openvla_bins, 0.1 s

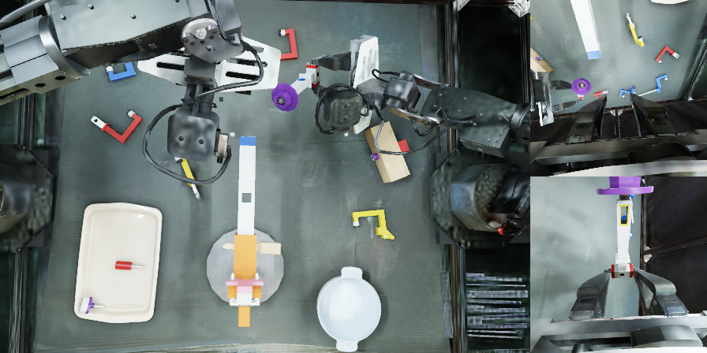R 91 -182 616, -71 -36 60, -8 -81 -58, 39. L -60 -133 474, -4 3 100, -99 -13 -4, 44. Camera 699, 5 -7 -100

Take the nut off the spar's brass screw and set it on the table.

121 130 130 120 119 131 0 127 127 129 127 127 130 165
